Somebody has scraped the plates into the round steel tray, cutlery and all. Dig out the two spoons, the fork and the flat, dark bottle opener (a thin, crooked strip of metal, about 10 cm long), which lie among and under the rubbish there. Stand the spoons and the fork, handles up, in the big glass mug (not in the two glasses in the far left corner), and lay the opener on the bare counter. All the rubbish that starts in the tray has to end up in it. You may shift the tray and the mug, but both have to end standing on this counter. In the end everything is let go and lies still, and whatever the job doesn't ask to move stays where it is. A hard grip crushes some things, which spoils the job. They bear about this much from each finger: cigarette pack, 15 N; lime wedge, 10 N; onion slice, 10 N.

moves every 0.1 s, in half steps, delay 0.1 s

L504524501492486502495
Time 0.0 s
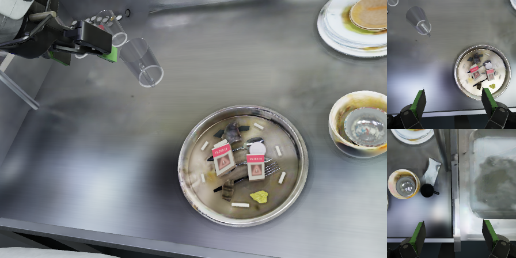C552 R606587315508590543598500482088e563539173 L434580353512587548597500476088e417540203

L506548501486470503495
L511576502476454503490
L511594506470444502494
L510602510467438499489
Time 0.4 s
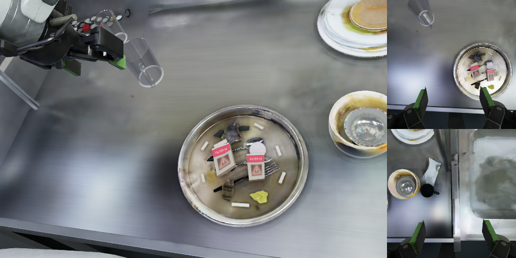C552 R606587315508590543598500482088e563539173 L436587352505590543600499490080e420537205

L513606512464436495494
L515606513465436491489
L519602514467436489494
L522598518468436486489
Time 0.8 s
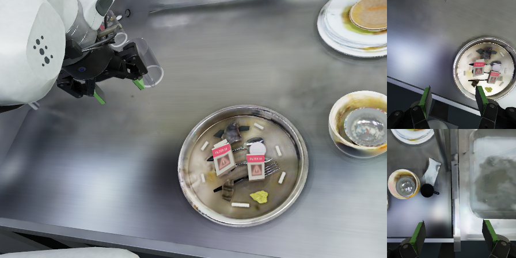C552 R606587315508590543598500482088e563539173 L437603351494596527597500522069e430529215

L525594521470436484494
L525592523471436480488
L528594525473436477494
L528596525474434475488
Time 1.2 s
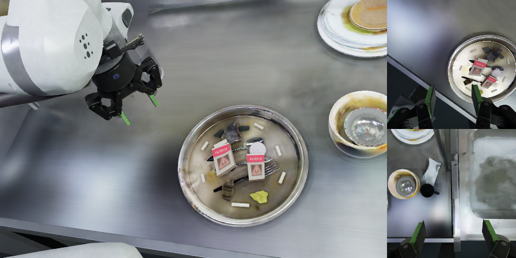C552 R606587315508590543598500482088e563539173 L440619351495599510585499552057e435520229

L528598525476434474494
L529598522478434472489
L529598522480434472494
L529598522482434471489
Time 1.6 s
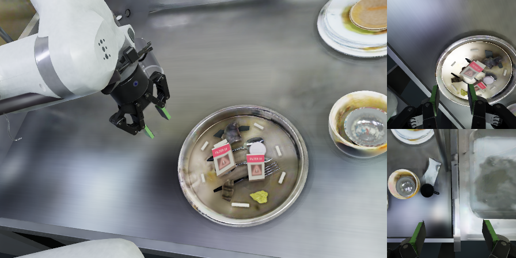C552 R606587315508590543598500482088e563539173 L443634352506600498563497577046e435515246

L527600521483434469494
L525600521485436468489
L522602518487436468495
L519600514490438472492
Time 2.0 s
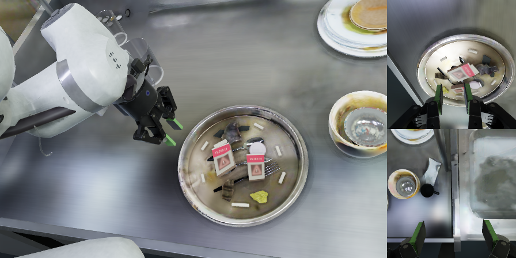C552 R606587315508590543598500482088e563539173 L447648354523597495535496594034e433512263

L519598510492440473500
L521592510496446474494
L520586508499450476500
L516578509500458480500
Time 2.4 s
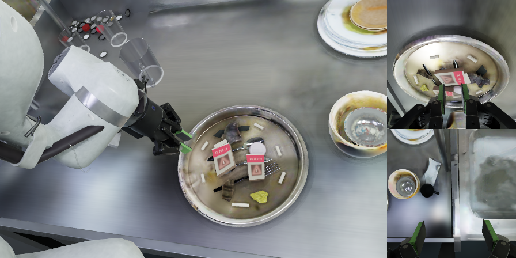C552 R606587315508590543598500482088e563539173 L451662355539592502503497600027e430514278

L514570509501462484500
L509546512502476489500
L505526515501488496500
L504510518502494500500
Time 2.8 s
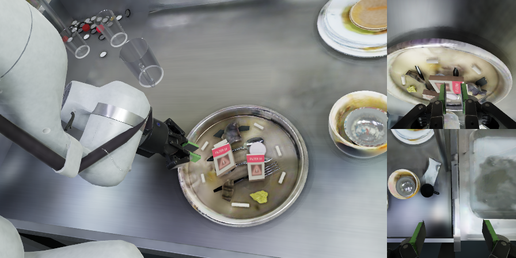C552 R606587315508590543598500482088e563539173 L453671354546588508485499599026e429516289

L502502518
L501500514
L501502512
L502502508
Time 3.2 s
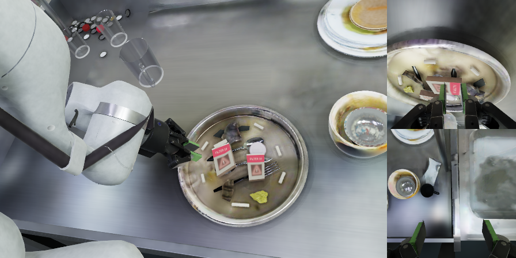C552 R606587315508590543598500482088e563539173 L453672355546588510483498599026e429517290

L501504506
L498504502
L498504502
hold
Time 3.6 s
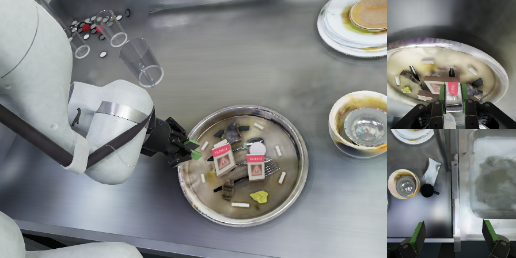C552 R606587315508590543598500482088e563539173 L453672356546588511483497598026e429517291

hold
hold
hold
hold
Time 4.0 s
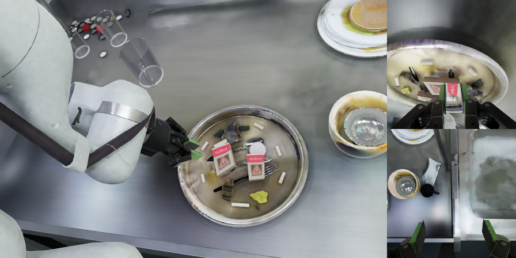C552 R606587315508590543598500482088e563539173 L453672357546588510483497598026e429517292

hold
L508516498
L516532497
L524550499
L531562501
L526558505
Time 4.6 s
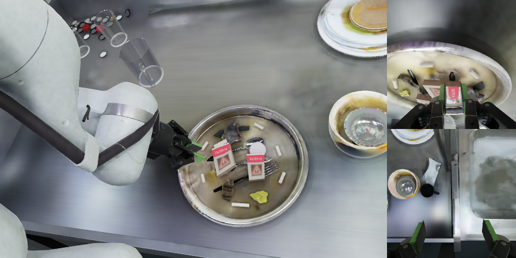C552 R606587315508590543598500482088e563539173 L455676356546588512482496598026e430519295

L520552506
L523532509
L531516510
L539504510
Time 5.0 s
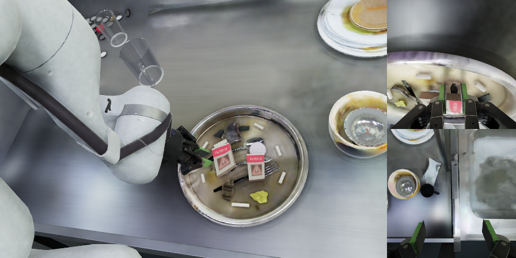C552 R606587315508590543598500482088e563539173 L457683356546588510482498598026e430523304

L545500509
L534502505
L521508504
L509508502
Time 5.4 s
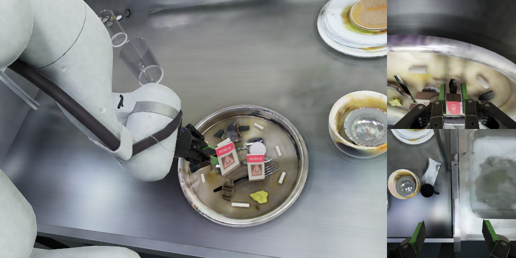C552 R606587315508590543598500482088e563539173 L463684358546588511483497598026e432524306

L505506503
L505506503
L505506503
L505506503500500498475
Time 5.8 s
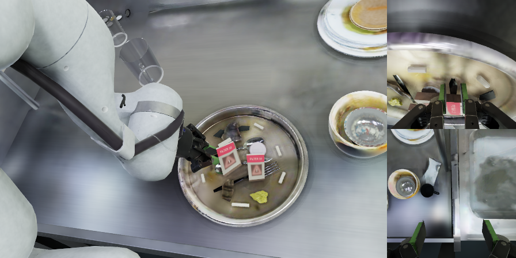C552 R606587315508590543598500482088e563539173 L463684358546588511483497598026e432524306

L505506503500500498475
L504506501500500498476
L502506498498500498487
L501508496498500500487
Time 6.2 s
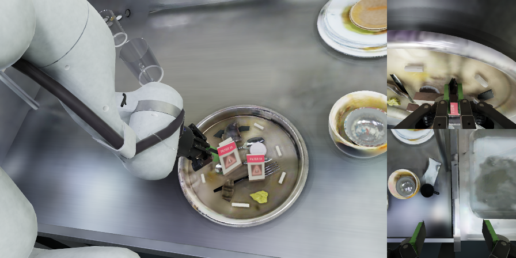C552 R606587315508590543598500482088e563539173 L463684358546588511483497598013e432524306

L501506496498500500487
L501506496
L501506496
L499506496
L499506496
L485502497
L469496500
L457486507
L444478514498500502490
L447462520495500507490
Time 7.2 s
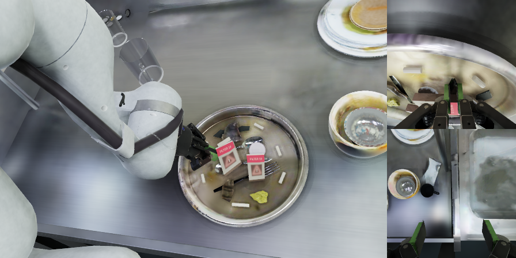C552 R606587315508590543598500482088e563539173 L462684359546588511483496598013e432524306

L457448519494500511490
L469426519494498520490
L477406515496498528490
L483394508499498531490
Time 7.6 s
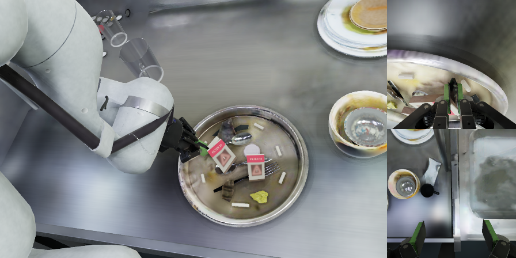C552 R606587315508590543598500482088e563539173 L455681364539592508484499599013e431523304

L487390495499498533490
L487414478499498523490
L485438470499498515490
L482460465500498508490
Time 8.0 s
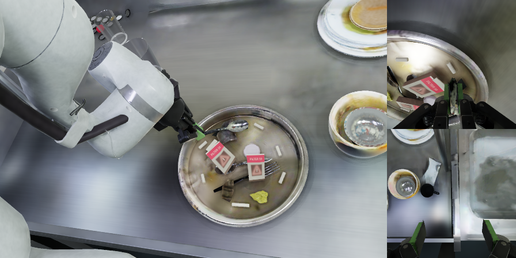C552 R606587315508590543598500482088e563539173 L455670369527596507484497599013e433519295

L482474465
L485478468
L488476472
L491474479
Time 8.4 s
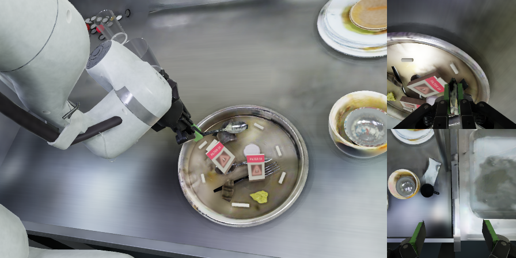C552 R606587315508590543598500482088e563539173 L454670367525597506484498599013e432517292

L496472489
L500474498
L502480502
L503488503
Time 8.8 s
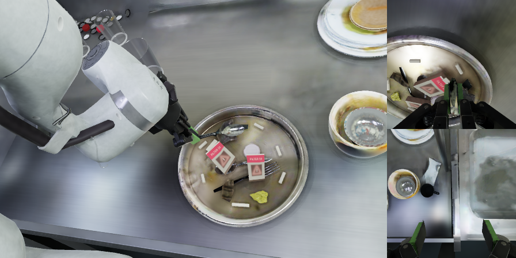C552 R606587315508590543598500482088e563539173 L453667364523597507483497599013e432516288

L501498504
L501504504
L501506504
L501506504
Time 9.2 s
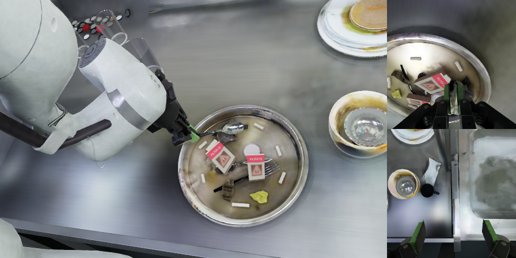C552 R606587315508590543598500482088e563539173 L453666364524597507483497599013e432515286

L501506504
L501506506
L501506506
L501506506
L501506506
L501506506
L497484513499506506490
L490464521499512513490
L484432530498516521490
L481404535502520526490
L475376538505524532490
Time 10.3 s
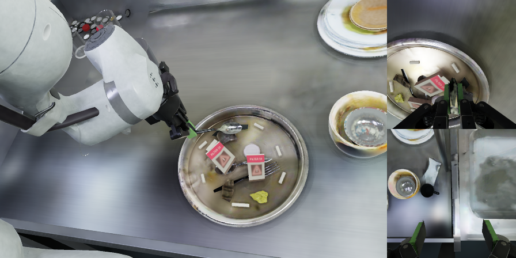C552 R606587315508590543598500482088e563539173 L451663367515599504491498600013e431515285

L472356539506528536490
L464344543509532541490
L462340549512536545490
L458344560514540548490
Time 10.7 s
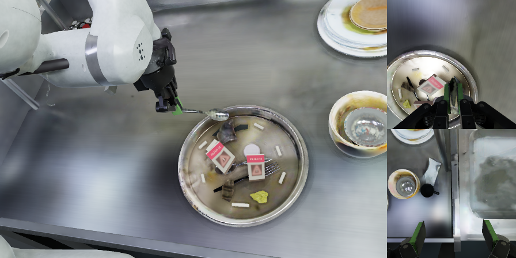C552 R606587315508590543598500482088e563539173 L447644374496600504509496600013e430513276

L456350569517542552490
L451366578519544551490
L451378586521544551490
L447394593523544548490
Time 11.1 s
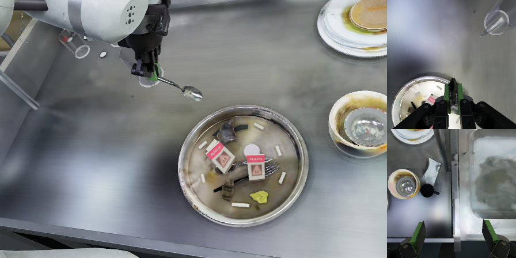C552 R606587315508590543598500482088e563539173 L438623386471594517533493594013e431512270

L443404598524546546490
L441420607526546544490
L445432614527548541490
L448452620526548537490
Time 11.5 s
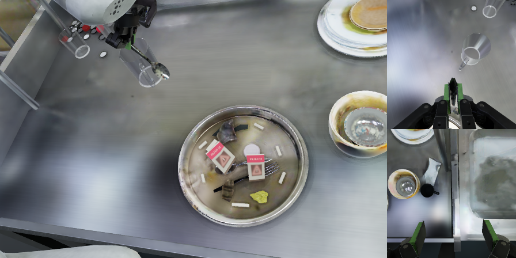C552 R606587315508590543598500482088e563539173 L427609401453580538554492584013e431512270

L451468625527546531490
L455488624524538524490
L457502624518532517490
L463520621510520508490
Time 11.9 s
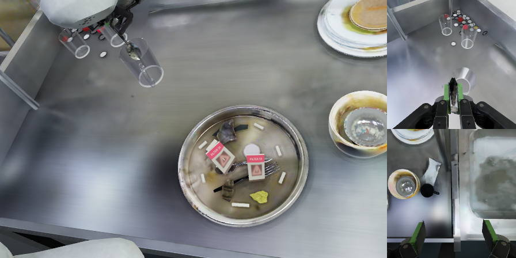C552 R606588315508590543598500482088e563539173 L416602417449563559572494569013e429513276

L468532617504514501490
L481560602503508495490
L492582588503508493490
L506604564501506494490
